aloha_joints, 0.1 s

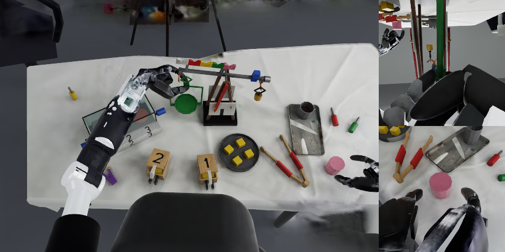R joints 2 -62 14 -79 -17 6 17, 336 -423 47, 53 54 -65, 71 -70 0, 67, tips 20 -17 149, 14 66 149, 0 30 93, -13 21 91, -33 33 93. L joints -67 18 -29 -38 6 17 -39, 545 18 140, 7 -98 -19, 100 6 3, 9, tips 18 18 146, 29 54 135, 28 31 78, 40 30 74, 52 32 72. Camera 2 2 895, 48 1 -88, 1 -100 0
[-1.171, 0.317, -0.511, -0.665, 0.099, 0.294, -0.676, 0.09, 0.018, 0.018, 0.146, 0.029, 0.054, 0.135, 0.028, 0.031, 0.078, 0.040, 0.030, 0.074, 0.052, 0.032, 0.072, 0.033, -1.079, 0.237, -1.377, -0.296, 0.103, 0.293, 0.70, 0.020, -0.017, 0.149, 0.014, 0.066, 0.149, 0.000, 0.030, 0.093, -0.013, 0.021, 0.091, -0.033, 0.033, 0.093]

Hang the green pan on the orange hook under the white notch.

[-1.235, 0.293, -0.490, -0.556, 0.081, 0.233, -0.628, 0.00, 0.018, 0.018, 0.146, 0.029, 0.054, 0.135, 0.028, 0.031, 0.078, 0.040, 0.030, 0.074, 0.052, 0.032, 0.072, 0.033, -1.079, 0.237, -1.377, -0.296, 0.103, 0.293, 0.78, 0.020, -0.017, 0.149, 0.014, 0.066, 0.149, 0.000, 0.030, 0.093, -0.013, 0.021, 0.091, -0.033, 0.033, 0.093]
